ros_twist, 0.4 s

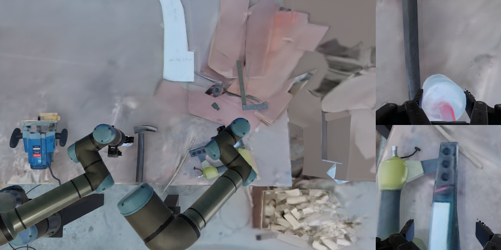R 403 -593 103, -15 12 -98, 94 31 -11, 87. L 416 -103 128, 0 0 -100, 6 100 0, 60. Camera 315 -424 1397, 14 0 -99, 1 -100 0

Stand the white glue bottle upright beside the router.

right_twist: {linear: {x: 0.000, y: 0.000, z: 0.000}, angular: {x: 0.00, y: 0.00, z: 0.00}}
right_gripper: {position: 0.088}
left_twist: {linear: {x: -0.139, y: 0.279, z: -0.060}, angular: {x: 0.00, y: 0.00, z: 0.07}}
left_gripper: {position: 0.021}
